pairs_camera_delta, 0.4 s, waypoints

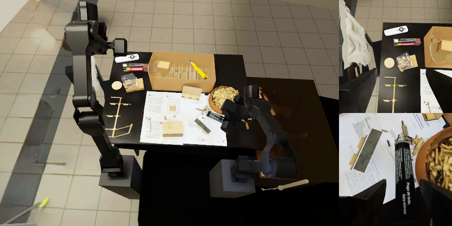R 263 18 970, -39 14 91, 47 -82 33, 45. L -248 -244 799, 0 -10 99, 100 2 0, 67. Camera 934, 1 -46 -89

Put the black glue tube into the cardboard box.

R: position x=-15 y=+8 z=+44 rotation rx=+1.5 ry=-0.2 rz=+0.2 grip=+1 | L: position x=+0 y=+0 z=+0 grip=-1
